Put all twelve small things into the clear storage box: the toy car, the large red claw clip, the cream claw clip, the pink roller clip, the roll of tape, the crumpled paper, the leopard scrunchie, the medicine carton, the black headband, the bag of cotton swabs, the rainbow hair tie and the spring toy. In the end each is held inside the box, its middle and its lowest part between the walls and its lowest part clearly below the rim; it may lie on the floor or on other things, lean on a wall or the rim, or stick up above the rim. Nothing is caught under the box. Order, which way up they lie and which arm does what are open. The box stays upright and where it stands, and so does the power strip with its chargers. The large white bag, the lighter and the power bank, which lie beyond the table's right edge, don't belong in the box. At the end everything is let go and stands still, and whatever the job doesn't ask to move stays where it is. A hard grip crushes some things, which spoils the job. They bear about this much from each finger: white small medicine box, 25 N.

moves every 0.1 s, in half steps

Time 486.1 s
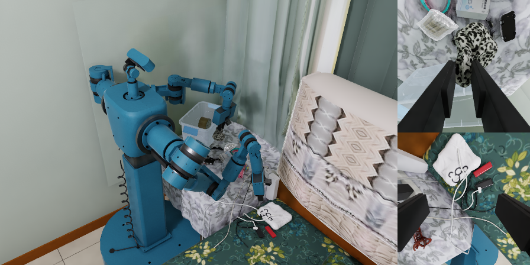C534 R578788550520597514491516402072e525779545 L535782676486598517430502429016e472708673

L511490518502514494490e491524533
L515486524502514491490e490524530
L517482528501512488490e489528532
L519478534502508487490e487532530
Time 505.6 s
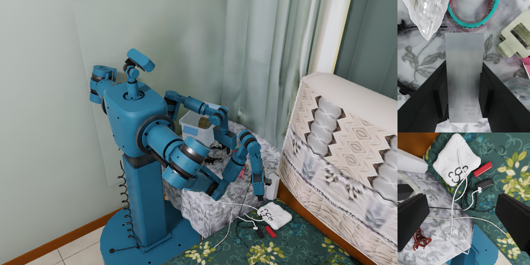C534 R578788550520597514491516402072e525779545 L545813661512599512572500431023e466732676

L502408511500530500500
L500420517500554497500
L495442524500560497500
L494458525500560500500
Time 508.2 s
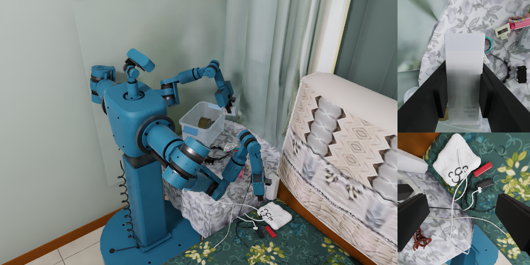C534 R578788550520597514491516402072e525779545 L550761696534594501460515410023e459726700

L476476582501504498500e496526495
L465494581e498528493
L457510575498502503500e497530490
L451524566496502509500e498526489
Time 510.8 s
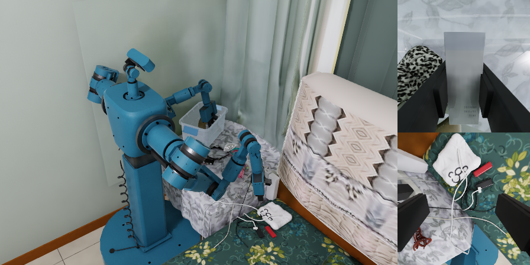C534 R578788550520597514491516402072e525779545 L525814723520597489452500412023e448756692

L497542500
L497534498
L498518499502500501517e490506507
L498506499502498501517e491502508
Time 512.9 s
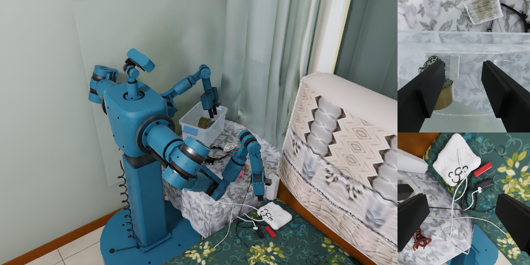C534 R578788550520597514491516402072e525779545 L528783713522597489455500411038e453747693

L551460401498498493494
L551484394498498493493
L553498392498496496495
L553516395498496496494e509504462
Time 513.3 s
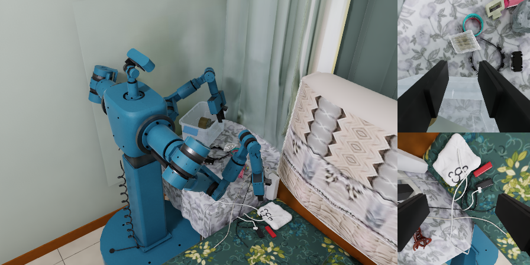C534 R578788550520597514491516402072e525779545 L538779693526596488457500410032e459746682

L553530398498498493495e503508470
L546558415498498496495
L544576421498498496500
L533582445
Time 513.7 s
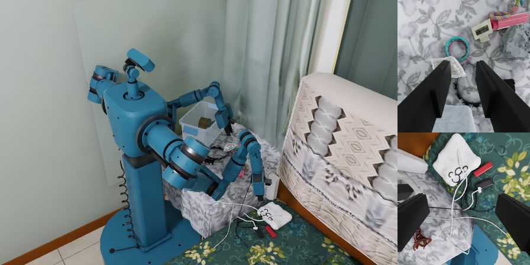C534 R578788550520597514491516402072e525779545 L551792673531594487459501409026e459750674

L523586465498498499500e489518494
L513566482e488512506
L505548496
L503522500
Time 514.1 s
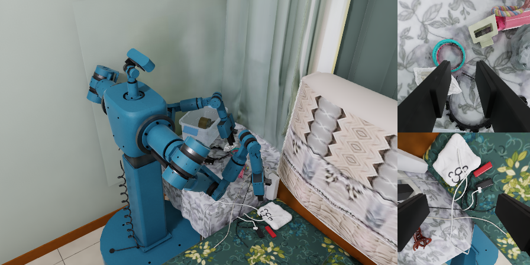C534 R578788550520597514491516402072e525779545 L554803669532594487460500408026e457752673

L498506499
hold
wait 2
L505518496
L512536494
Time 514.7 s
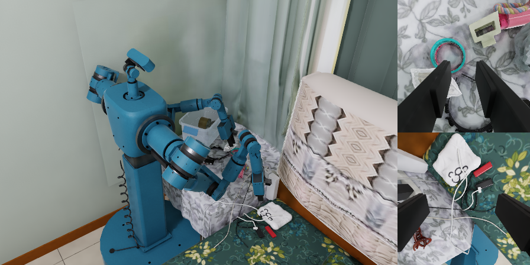C534 R578788550520597514491516402072e525779545 L554807669532594487461500408026e457752672

L516556489
L518566489e507488498
L516558492e510482503
L514546498
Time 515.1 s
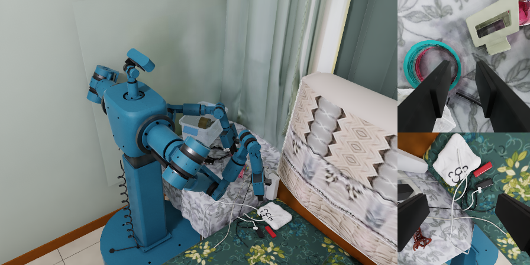C534 R578788550520597514491516402072e525779545 L558820666531594486460500408026e459750671

L511532498
L506524499
L503512500500500500474
L502504501500500500474
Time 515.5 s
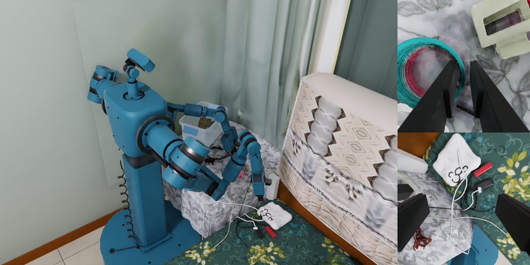C534 R578788550520597514491516402072e525779545 L559824666531594486460500408010e460747671

L502500501500500500487
L499500502500500500495
hold
hold
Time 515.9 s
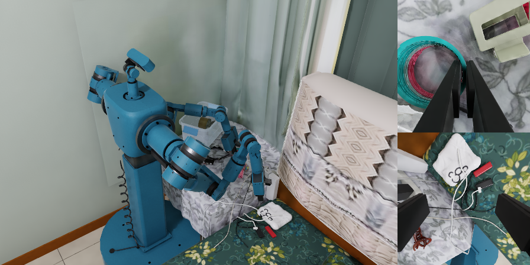C534 R578788550520597514491516402072e525779545 L560823666532594486460500408005e461746671

L506480495
L513462490
L510440493
L504424498
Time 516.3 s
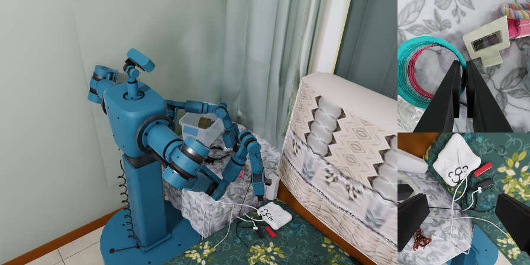C534 R578788550520597514491516402072e525779545 L561814664531594486460499408005e462743673

L503436502
L503452502
L500476500e502486521
L500494500e500490517
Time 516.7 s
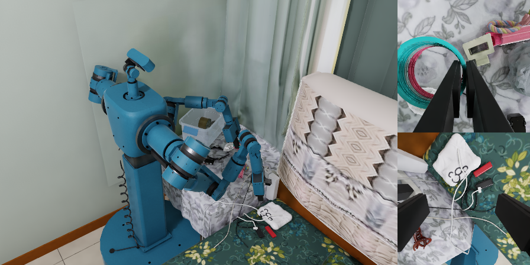C534 R578788550520597514491516402072e525779545 L561807664531594486460499408005e462741676

L498502506
hold
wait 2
L499474502500492503496
L498448503499484504496
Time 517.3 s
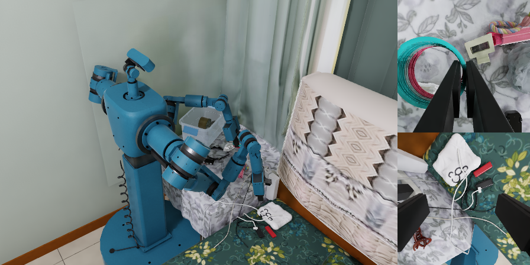C534 R578788550520597514491516402072e525779545 L560803664530594487464499407005e463739678

L487418510500466507496
L475400521500450513496
L463408533499444514496e509452534
L451424539498440516496e503456540
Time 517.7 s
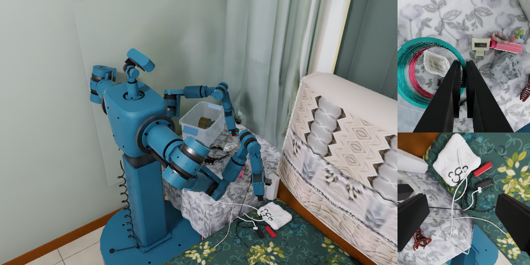C534 R578788550520597514491516402072e525779545 L553785669523597497503496400005e464732683

L439446552500438517496
L435460551500438517496
L431474553498438516496
L428482556498438516496
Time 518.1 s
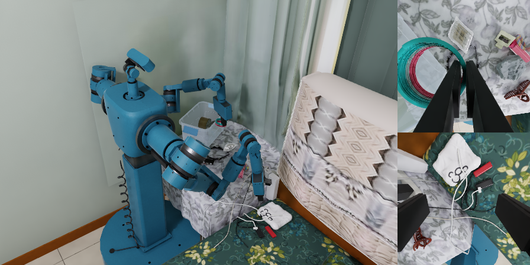C534 R578788550520597514491516402072e525779545 L539777681510599505550499414005e463729689

L424492558498438516496e481502543
L422498559498438516496e477504545
L419506562498438519496
L419514559498436519496
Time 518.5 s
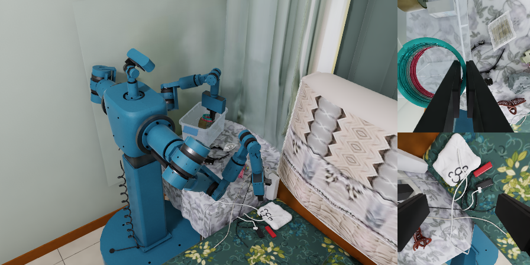C534 R578788550520597514491516402072e525779545 L521777693494600505585508448005e458731697

L420532558497436518496
L420546558497438518496
L430566548499448514496
L443580540499458512496
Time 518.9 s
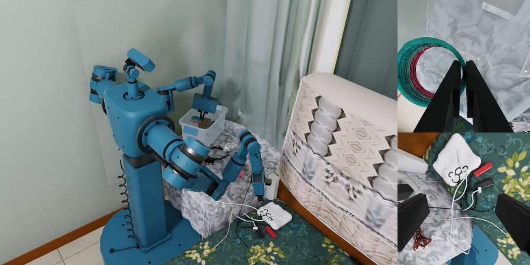C534 R578788550520597514491516402072e525779545 L506788704482598498598518488005e451740703

L459592529498470509496
L470596520498478506496
L480596510499488504496
L489594504500494503496
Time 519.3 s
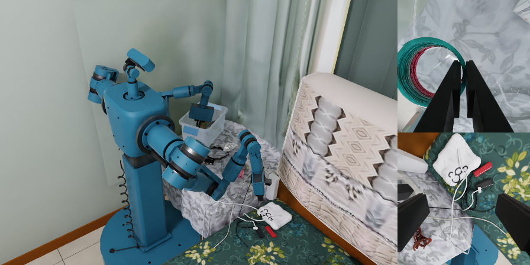C534 R578788550520597514491516402072e525779545 L501808708479598495598521502005e445749703

L494580501
L496564499
L498548499
L498536499
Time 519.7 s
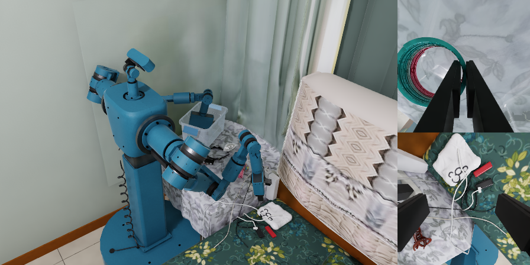C534 R578788550520597514491516402072e525779545 L500820709479598494598521503005e444753701

L498518499499500502517
L497506500499500502517
L500500500500500500510
hold
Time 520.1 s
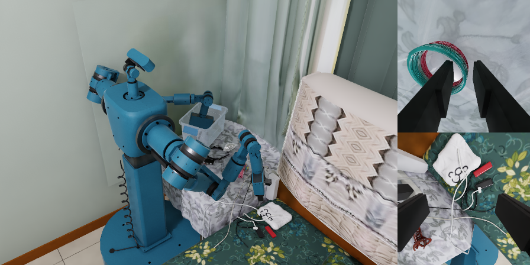C534 R578788550520597514491516402072e525779545 L500822708478597494597522503021e444753700

hold
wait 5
L502476501
L503450502
L507418500
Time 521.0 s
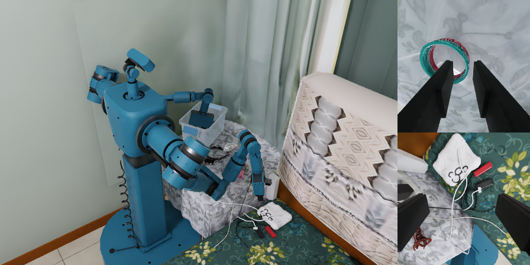C534 R578788550520597514491516402072e525779545 L500815708477597494597523502021e445750701

L508392499501502498500
L521382488504506495505
L533380479506506492505
L555394463511510488511
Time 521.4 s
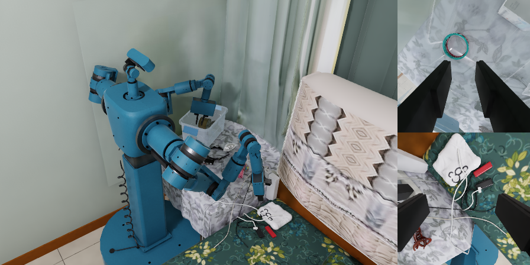C534 R578788550520597514491516402072e525779545 L505791705481598498598519499028e450742702

L573410452514516485509
L588442438516520485516
L598466431519520482513
L602494426520522480517
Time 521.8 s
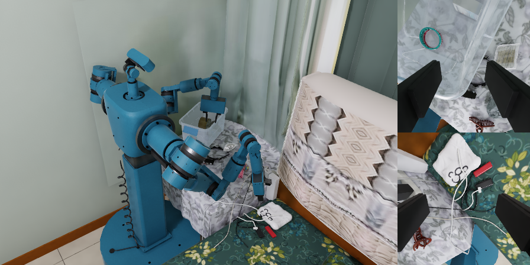C534 R578788550520597514491516402072e525779545 L522780694492599510599509489047e460733693

L604514427522524481512
L594544440520522483514
L586570452519522482510
L559590474515518486507
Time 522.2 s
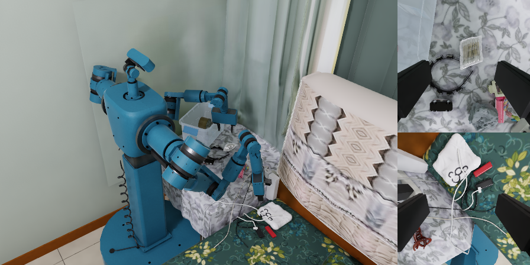C534 R578788550520597514491516402072e525779545 L545790681512596526596496471070e465734678

L537598490513512490500e491534478
L517576500508506493500e491522496
L504552508504504498500
L501526506
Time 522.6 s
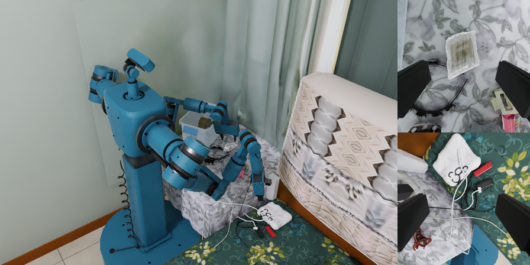C534 R578788550520597514491516402072e525779545 L549804680518594530594493466072e463739676

L499508502
hold
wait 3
L504518505503498500500
L506538512
